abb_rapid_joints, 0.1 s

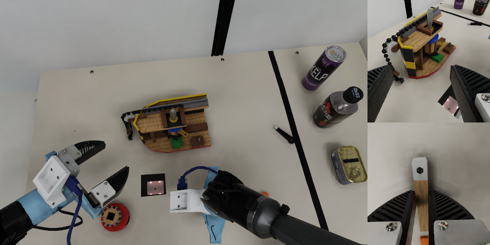R joints 45 89 -45 1 50 -38, 166 -112 20, -1 0 -100, 99 -12 -1, 15. L joints -5 70 -25 84 -43 -57, 281 104 155, 57 -71 -41, -78 -62 0, 71. Camera 121 -39 710, 38 -4 -92, -11 -99 0
T_ROB_R: MoveAbsJ [45.1,89.5,-44.5,0.7,49.7,-37.7], vmax, fine, tool0;
T_ROB_R: g_MoveTo 14.6;
T_ROB_L: MoveAbsJ [-5.3,69.8,-24.9,84.1,-42.6,-57.0], vmax, fine, tool0;
T_ROB_L: g_MoveTo 70.6;

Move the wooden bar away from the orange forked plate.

T_ROB_R: MoveAbsJ [45.4,90.1,-43.5,0.2,47.7,-37.9], vmax, fine, tool0;
T_ROB_R: g_MoveTo 0.0;
T_ROB_L: g_MoveTo 71.7;
